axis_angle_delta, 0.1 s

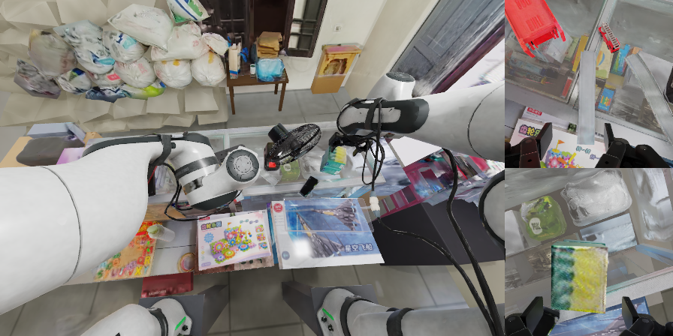R 568 -415 137, -1 0 -100, -29 -96 1, 89. L 454 60 142, 35 14 -92, 35 -94 -1, 63. Camera 152 -1 767, 50 -2 -87, -5 -100 0

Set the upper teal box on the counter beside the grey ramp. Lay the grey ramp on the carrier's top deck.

right position: 0.6 0.1 0.4; rotation: -0.01 -0.49 -0.87 1.1; gripper: 9.0
left position: 0.6 -0.6 0.1; rotation: -0.75 -0.05 0.66 0.6; gripper: 6.4
